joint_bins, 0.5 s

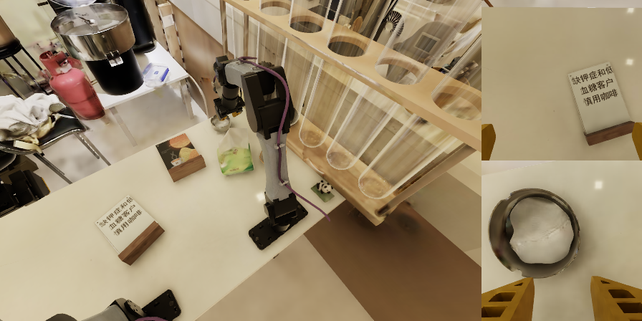R joints -14 119 95 -54 -2 -4, 436 -330 70, 22 -2 -98, -17 -99 -2, 37. L joints 12 78 98 -83 7 11, 281 271 300, 47 -2 -89, -1 -100 2, 93. Camera -123 4 705, 46 -33 -83, -58 -81 0

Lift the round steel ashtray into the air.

128 131 129 130 128 128 98 128 128 128 128 128 128 255
